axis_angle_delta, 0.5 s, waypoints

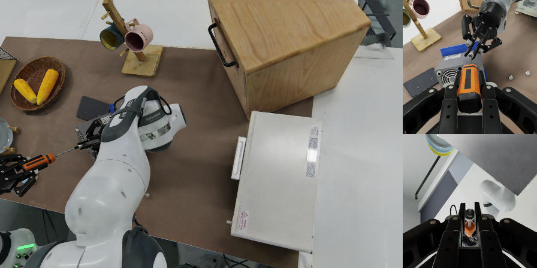R 409 -6 207, -40 92 -6, -72 -35 -60, 14. L 322 60 274, 70 -50 -51, -65 -74 -17, 27. Camera 254 -572 924, 31 24 -92, 20 -96 -18

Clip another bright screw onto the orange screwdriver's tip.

right position: -0.3 0.3 0.2; rotation: 0.49 0.21 0.84 0.9; gripper: 0.0
left position: 0.1 -0.2 -0.2; rotation: 0.69 -0.51 -0.51 16.5; gripper: 0.0
